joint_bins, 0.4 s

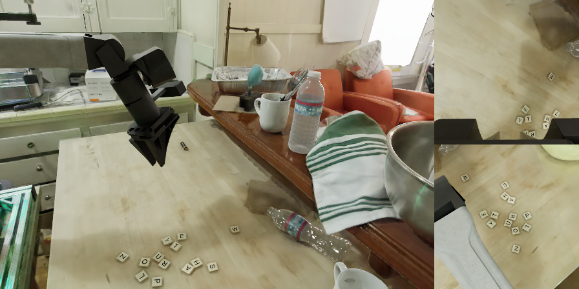R joints -5 104 103 -64 0 -37, 396 -64 163, 41 -4 -91, 47 -84 25, 27. Camera 282 -590 482, 40 79 -46, 90 -44 4

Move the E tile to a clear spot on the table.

119 158 146 114 128 94 94
